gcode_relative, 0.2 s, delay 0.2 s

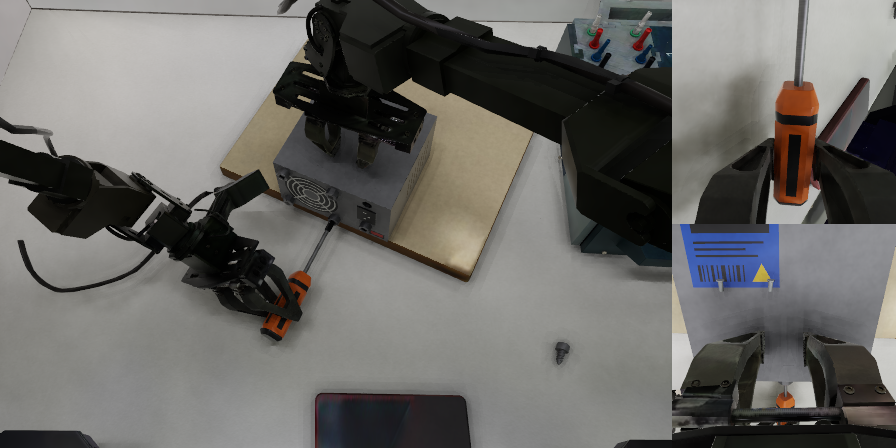R 388 6 124, 2 2 -100, -43 -90 -2, 28. L 229 84 42, -31 -68 -66, -28 -60 75, 24. Camera 22 -6 677, 44 4 -89, 2 -100 -4

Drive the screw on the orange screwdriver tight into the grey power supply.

T1 G91 G1 X0.0 Y0.0 Z0.0 A0.0 B0.0 C0.0 S30.1
T2 G91 G1 X0.0 Y0.2 Z0.5 A0.0 B0.0 C0.0 S0.0
